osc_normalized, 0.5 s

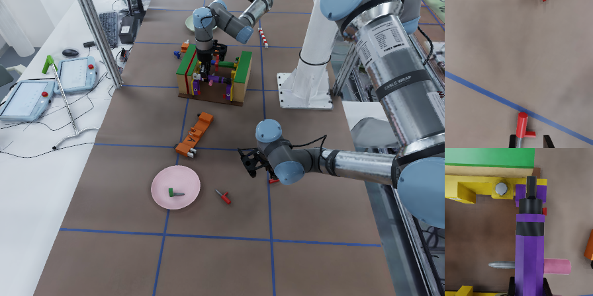R 498 61 134, -3 2 -100, 16 99 1, 31. L 213 557 90, -16 -12 -98, 47 -88 3, 34. Camera 377 1112 1026, 3 -58 -82, -100 -4 0

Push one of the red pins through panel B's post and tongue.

[0.000, 0.000, 0.000, 0.000, 0.000, 0.000, 1.00, -0.013, 0.009, -0.029, 0.014, 0.034, -0.053, 0.20]
